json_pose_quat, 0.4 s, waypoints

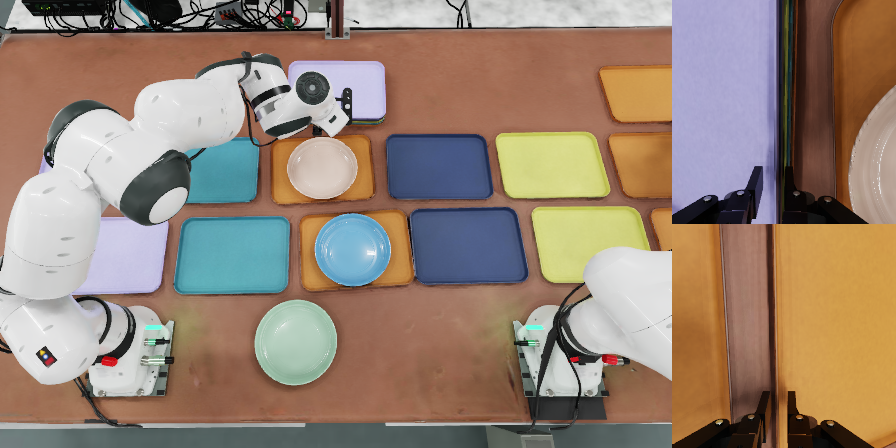R 622 -1025 24, 44 1 -90, 90 1 44, 17. L 614 68 55, 44 1 -90, -90 0 -44, 22. Camera -102 10 1043, 36 1 -93, 0 -100 -1
{"right": {"position": [0.622, -1.025, 0.024], "rotation": [0.159, 0.683, 0.694, 0.162], "gripper": 0.017}, "left": {"position": [0.614, 0.068, 0.055], "rotation": [0.162, -0.689, 0.688, -0.158], "gripper": 0.022}}

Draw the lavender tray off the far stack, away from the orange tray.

{"right": {"position": [0.608, -1.023, 0.049], "rotation": [0.156, 0.683, 0.695, 0.162]}}
